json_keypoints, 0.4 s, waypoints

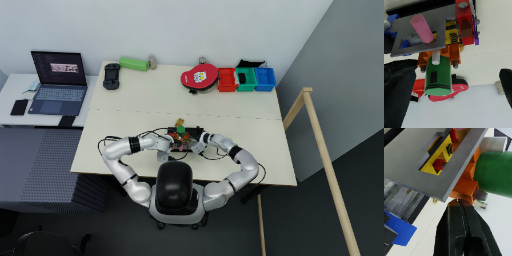R 336 -41 142, 41 72 -56, 27 49 83, 0. L 269 50 207, 48 -11 -87, 24 97 0, 80. Camera -155 -40 1126, 48 0 -88, 3 -100 2
{"right": {"points": [287.1, -127.7, 209.1, 333.7, -46.2, 133.8, 339.2, -36.4, 150.4]}, "left": {"points": [211.7, 63.6, 311.8, 281.2, 98.7, 207.6, 257.4, 1.1, 207.4]}}

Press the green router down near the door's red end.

{"right": {"points": [287.3, -119.9, 209.5, 332.5, -37.2, 134.5, 337.8, -27.5, 151.1]}, "left": {"points": [211.5, 64.1, 311.2, 281.4, 99.5, 207.1, 257.2, 0.7, 206.9]}}
